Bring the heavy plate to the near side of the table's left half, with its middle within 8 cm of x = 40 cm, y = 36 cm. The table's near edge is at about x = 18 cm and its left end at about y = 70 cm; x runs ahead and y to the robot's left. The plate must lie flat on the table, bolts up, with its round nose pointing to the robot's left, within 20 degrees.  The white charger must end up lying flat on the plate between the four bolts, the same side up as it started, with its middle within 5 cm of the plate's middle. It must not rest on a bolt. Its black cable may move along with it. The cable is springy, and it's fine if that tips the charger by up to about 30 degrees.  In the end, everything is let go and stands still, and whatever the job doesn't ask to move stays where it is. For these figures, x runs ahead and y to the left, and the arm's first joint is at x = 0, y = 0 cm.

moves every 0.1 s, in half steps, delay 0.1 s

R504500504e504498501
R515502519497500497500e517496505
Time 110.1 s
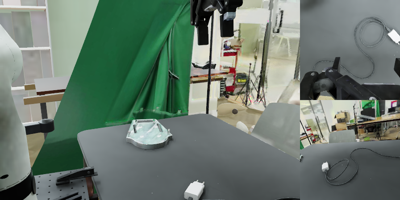C516 R531508377506598479474522594088e415432351

R531504543494500495500e539492511
R554506574490500491500e564488519
R575508607487500485500e593486532
R591516644485500481500e621488546
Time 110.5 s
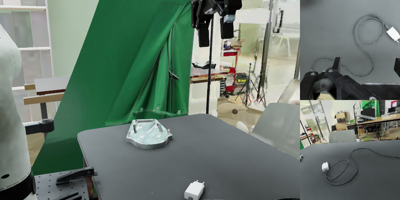C516 R534509383508597477474524593088e419432352

R598530680488500478500e641494562
R597544717489500476500e655506580
R587562751495498476500e663520598
R566548688498498482500e625520580
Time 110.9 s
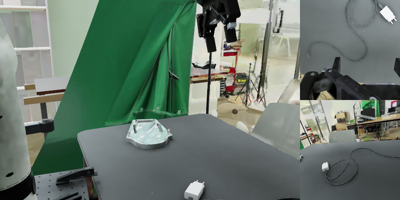C516 R544514409519594472476532591088e434431359

R550562709503498481500e624534590
R534574738509498478500e619550604
R506596788516498477500e621572628
R498578727512498484500e595562604
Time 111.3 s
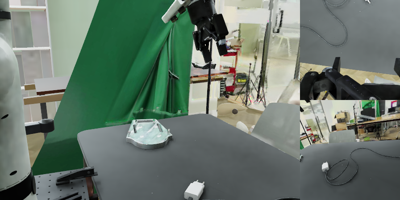C516 R547525442529592474477533592088e451435372

R474598740515500487500e588578617
R455612752522500488500e580596626
R467582695519502491500e559578595
R434604714524502492500e553596608
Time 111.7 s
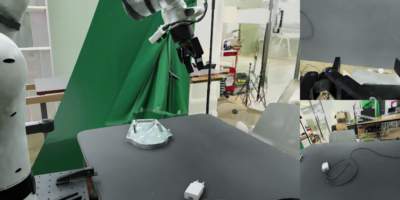C516 R539541478536592482477527593088e462445388

R409618723528504496500e541610614
R431588673522504496500e530590588
R405606679524506500500e522606597
R390614679528508502500e511616597
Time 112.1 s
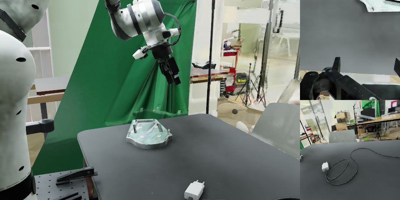C516 R523558506537593492478517596088e467458402

R366626684531510504500e503628600
R354634670530512506500e493634597
R363626646526512507500e486630585
R389606618523512508500e483616569
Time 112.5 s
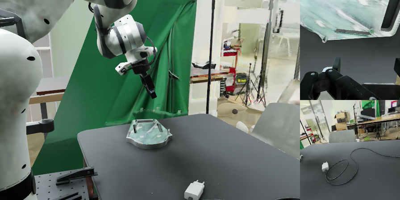C516 R500577529535594503481504598088e466472415

R423578592520512508500e486594550
R459546565514510505500e493568531
R489518544511506502500e498542517
R507500531508504500500
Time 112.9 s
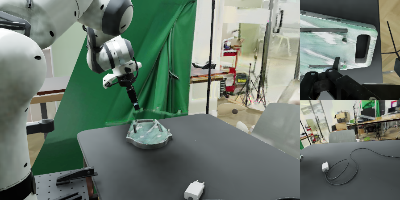C516 R485590540531595508485496599088e464484423

R512492522506502500500
R511492518
R508494515
R505496513
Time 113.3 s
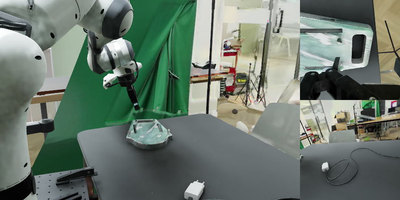C516 R486590542531595509486495599088e464486423

R505496513
R503496511
R503496511
R503496511
R505496513
R505496513
R505496510
R505498507
R505498507
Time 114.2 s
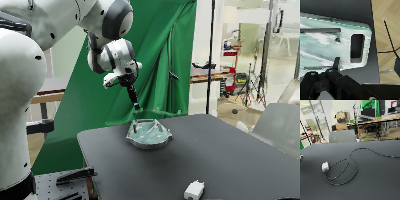C516 R486590542531595510487494599088e464487424

R505498507
R505498507
R505496507
R505496507
R503498506
R503498506
R503498506
R503498506
R502498504
R502498504
R503498503
R503498503
R503498503
R503498503
R503498503
R507510507501500499460
R510522509501500499460
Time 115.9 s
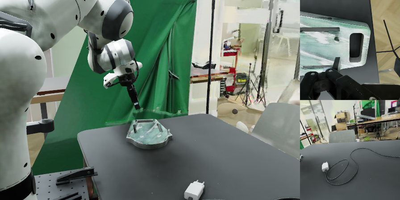C516 R487590543531594510486494599087e464487424

R515536514500500500460
R518546516501500501461
R519552520501500501471
R521554522501498499480
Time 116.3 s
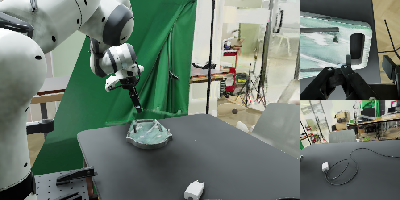C516 R489594543531595510488494599051e464491425

R521554525501496499490
R519550523
R516538521
R515530519
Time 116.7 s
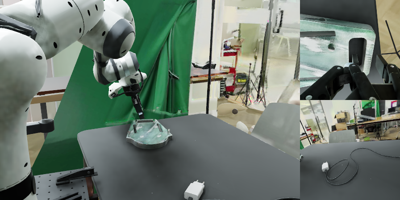C516 R491602545530595510488494599036e464499426

R512522516
R511518515
R509512514
R509512514
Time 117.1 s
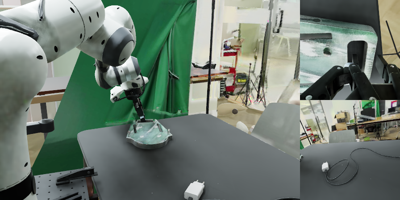C516 R492607546530595510488494599036e464503427

R508514512
R508514512
R507512510
R506510511
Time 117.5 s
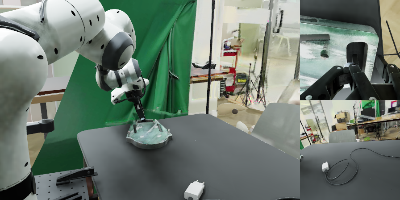C516 R493609546530595510488493599036e464506428

R506506511
R505502510
R503500508
R503498508
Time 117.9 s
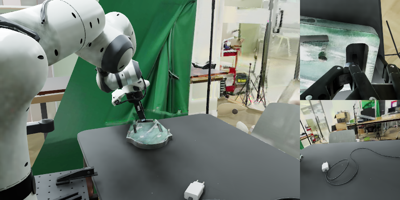C516 R494610546530595510488493599036e463507428

R503498508
R503498508
R502498507
R502498507
R502498507
R502498507
R502498507
R502498507
R500498506
hold
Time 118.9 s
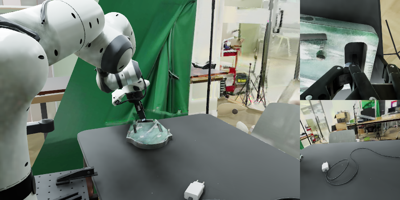C516 R494610547531594511487493599036e463508428

hold
hold
hold
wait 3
R499500499499502501464
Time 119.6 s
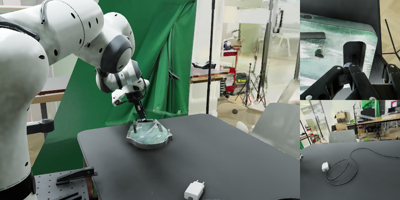C516 R494610548532594511486493599036e462508428

R499500499499502501464
R499500499499502501467
R497502497499500501477
R497502497499500501484
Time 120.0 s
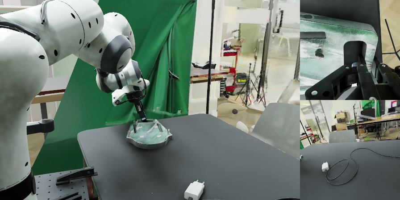C516 R494610548532594511486493599016e462508428

R497502497499500501484
R497502497500500500484
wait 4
R497492497504500501490
R497482497507500501490
R496474496511500502490
R491466495514498502490
R484460491516494504490
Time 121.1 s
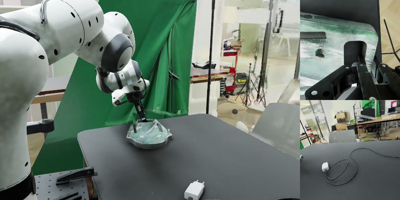C516 R494610548531594513485492599016e463507428

R478454488514492502490
R467454483510486501490
R458456480508482500490
R448458474506474500490
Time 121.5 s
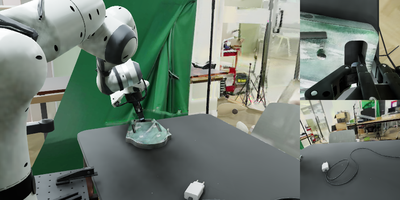C516 R491609547528594519480487597017e466501426

R441460470506470500490
R433458463503462500490
R430458458503458500490
R426456448503452500490
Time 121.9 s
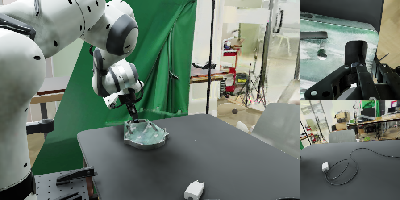C516 R482609545525594524466486593017e467495424

R424456441504448498490
R425454431504446498490
R428454425503444497490
R432454418503442497490
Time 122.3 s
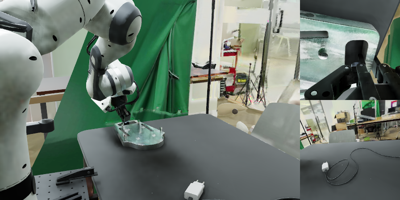C516 R471609539517594529446484582017e470489421

R433454414503442497490
R437454409503442497490
R440454406503442497490
R444454405504442496490
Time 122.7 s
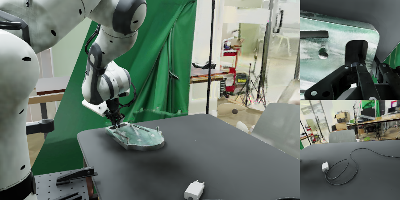C516 R461609529508594533426484565017e473482417

R446454402504442496490
R451454400504442496490
R456454400504442496490
R462454397506442497490
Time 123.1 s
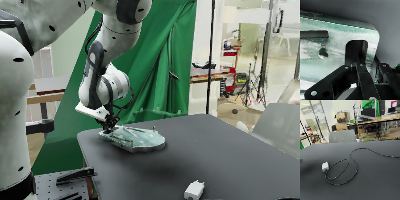C516 R453609517499594534411484543017e477477411

R466454398506442497490
R470454396506442497490
R475454398506440497490
R480454397507440498490
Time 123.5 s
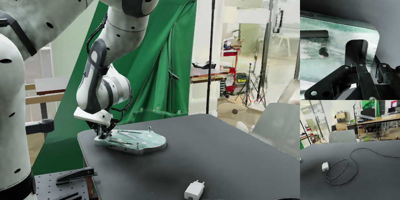C516 R449609502490594532403483518017e482473404

R483454397507440498490
R490452398507442498490
R493454401508442500490
R499454404508442500490
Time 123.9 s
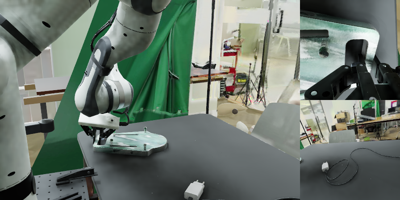C516 R448609487481594528402483491017e490471394

R502458404507442498490
R508462406507442498490
R512464410506442500490
R515466416506442500490
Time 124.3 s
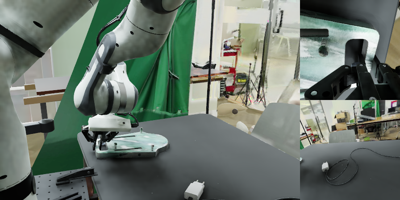C516 R451608472474594522408483465017e497471381

R517466420507442501490
R521466424507442504490
R524468427507442504490
R528468431507440504490
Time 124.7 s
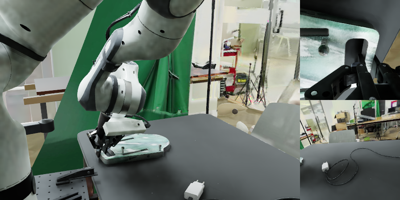C516 R458607459470594514420483442017e503472366

R531470434507440504490
R536470441507440504490
R537470445506442505490
R545470451506442505490
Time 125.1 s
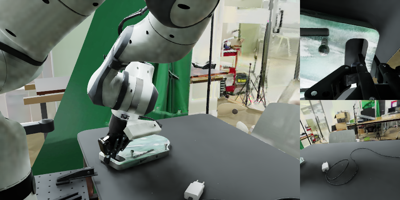C516 R467607447466594506439483422017e505475352

R552470458504442504490
R559472465506442503490
R564472472506440503490
R568472479504440504490
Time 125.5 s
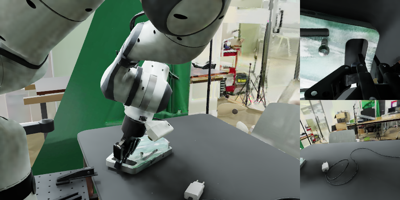C516 R477607438465594496462483409017e506477345

R573472483504442504490
R576472491504442504490
R578472495504442504490
R581472501502442504490
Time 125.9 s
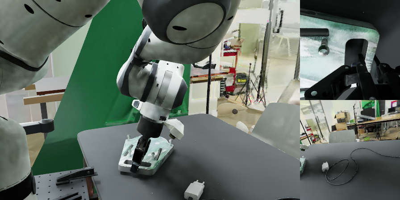C516 R489607434467594488488483402017e507479343

R578472507502444504490
R554472512500456503490
R547476519501460501490
R542478520501464501490
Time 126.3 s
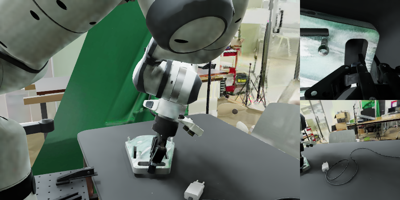C516 R501607433469593481511484402017e508481344

R533478517501470501490
R533484514503472500490
R533488511503474500490
R527490509503478500490
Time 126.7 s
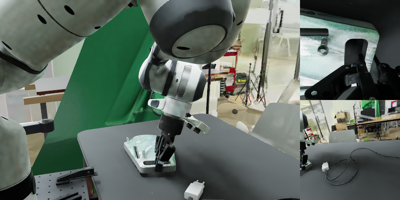C516 R506607435470593479523486404016e509483346

R523494508504482498490
R517496505506484500490
R514496505506486500490
R510498504507488501490
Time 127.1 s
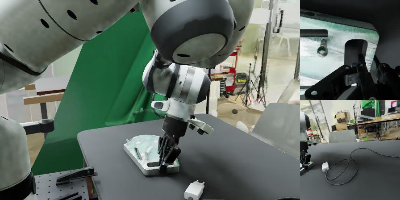C516 R509608435471593480528488405016e510485347

R507502504508490500490
R506502503508490500490
R504498504507492498490
R504498504507492498490
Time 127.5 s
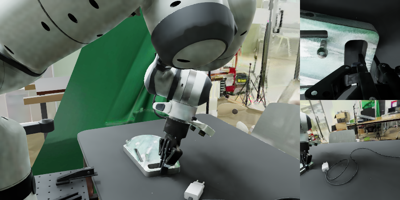C516 R510609435470593480530490405016e510486346

R503498503507492498490
R503498503507494498490
R503498503507494498490
R503498503507494498490
R503498503507494498490
R503498503507494498490
R503498503507494498490
R503498503507494498490
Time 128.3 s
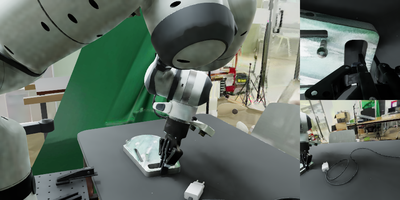C516 R510609435470594481531491406016e510487346

R501498501504496498490
hold
hold
hold
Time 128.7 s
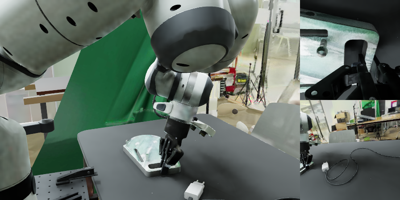C516 R510609435470594482532492406016e510487345

hold
hold
hold
hold
hold
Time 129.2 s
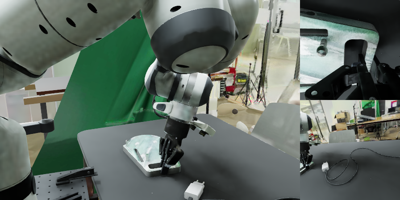C516 R510609436471594482533493406016e510488344

hold
hold
R499498499499500499520
R499498499499500499520
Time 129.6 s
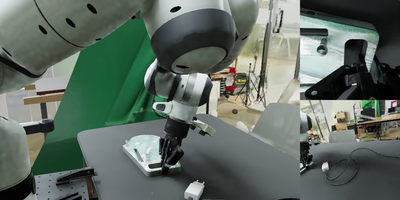C516 R510609436471594483534493406016e510488344

R499498499499500499520
R500498500500502500512
R504496501
R506496500
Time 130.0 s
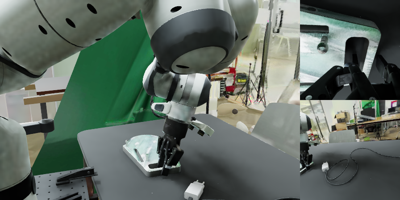C516 R509610436472594482535493406036e510488344

R506496500
R506496500
R506496500
R506496500
R506496500
R504496498
R507472501
R509450502
R507438501496518499500
R505436494491532498500
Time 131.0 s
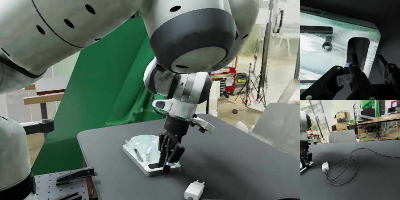C516 R511607437472595485533495406036e510487343

R502442486488544495500
R499446480484550494500
R498450479484554494500
R498452479486556492500
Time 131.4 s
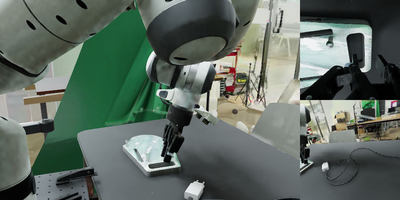C516 R512599438471595489513493401036e508483340

R501454479487556491500
R502456477487556491500
R506458473487558491500
R506460470487558491500
